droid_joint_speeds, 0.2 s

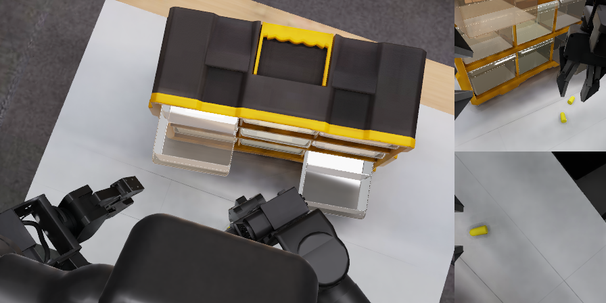R joints 2 -24 53 -109 70 5 79, 173 -11 82, -8 18 -98, 66 75 9, 33. L joints 75 52 1 -143 -70 10 -11, 155 178 219, 60 -44 -66, -59 32 -74, 33. Camera 110 -4 1248, 15 5 -99, 33 -94 0

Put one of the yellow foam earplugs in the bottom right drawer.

[-0.18, 0.20, 0.04, 0.24, -0.10, -0.03, 0.30, 0.70, 0.00, 0.01, 0.00, -0.01, 0.01, 0.00, -0.01, 0.70]
